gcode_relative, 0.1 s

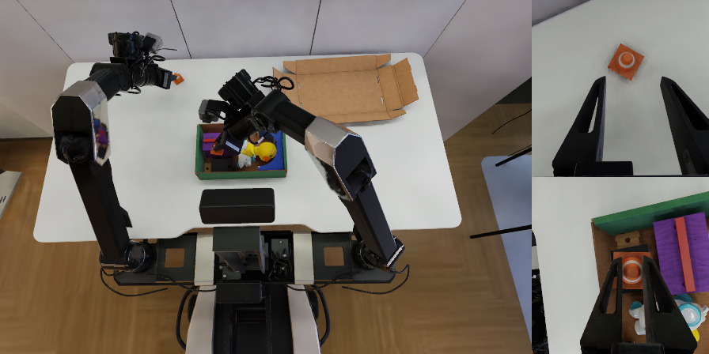R 267 85 129, -9 67 -74, 96 -14 -24, 17. L 529 257 69, 60 -26 -76, -39 -92 1, 44. Camera -48 -36 820, 31 0 -95, -1 -100 0

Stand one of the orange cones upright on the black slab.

T1 G91 G1 X-0.8 Y0.3 Z-3.3 A-0.6 B-2.3 C1.2 S0.0
T2 G91 G1 X0.0 Y0.1 Z-0.3 A0.0 B0.0 C0.0 S44.8
